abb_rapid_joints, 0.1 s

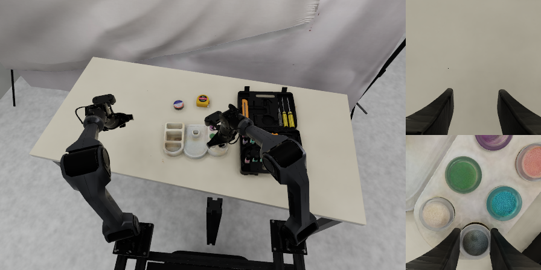R joints 36 120 -85 1 55 -2, 367 -56 61, 11 6 -99, 53 -85 0, 26. L joints 19 105 -72 -1 40 1, 415 386 136, 36 9 -93, 24 -97 0, 39. Camera -132 15 962, 51 1 -86, 0 -100 -2
T_ROB_R: MoveAbsJ [35.9,119.9,-85.5,0.6,54.6,-1.7], vmax, fine, tool0;
T_ROB_R: g_MoveTo 26.4;
T_ROB_L: MoveAbsJ [19.4,104.6,-72.3,-0.7,39.6,1.4], vmax, fine, tool0;
T_ROB_L: g_MoveTo 39.3;

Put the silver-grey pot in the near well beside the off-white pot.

T_ROB_R: MoveAbsJ [35.9,120.7,-86.0,0.6,54.6,-1.6], vmax, fine, tool0;
T_ROB_R: g_MoveTo 21.3;
T_ROB_L: g_MoveTo 39.9;
